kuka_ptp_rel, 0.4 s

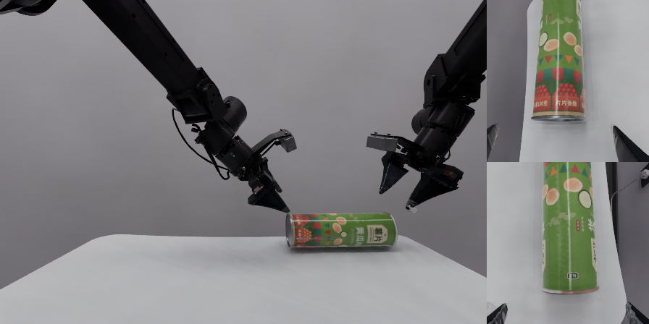R joints -9 138 118 -64 -32 -104, 496 -297 104, 11 50 -86, 99 4 15, 87. L joints -29 140 111 -22 30 55, 483 -66 105, 19 -70 -69, -97 -3 -24, 88. Camera -18 -7 190, 100 2 -3, 2 -100 -1

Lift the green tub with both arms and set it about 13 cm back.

END
